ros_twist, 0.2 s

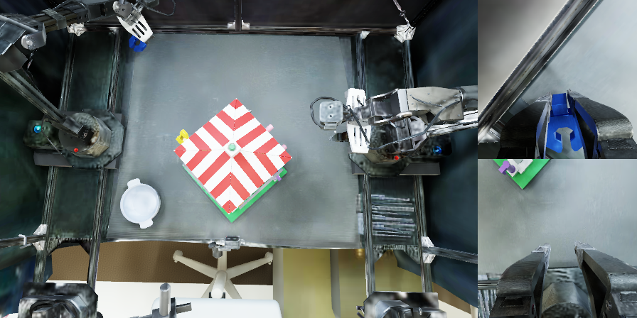R -8 -261 211, 0 33 -94, 100 0 0, 24. L 375 320 49, 26 -15 -95, -72 -69 -9, 17. Camera -218 -22 935, 18 1 -98, 3 -100 0

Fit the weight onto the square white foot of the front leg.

right_twist: {linear: {x: 0.000, y: 0.000, z: 0.000}, angular: {x: 0.00, y: 0.00, z: 0.00}}
right_gripper: {position: 0.025}
left_twist: {linear: {x: -0.006, y: -0.055, z: 0.007}, angular: {x: -0.08, y: -0.23, z: -0.12}}
left_gripper: {position: 0.000}
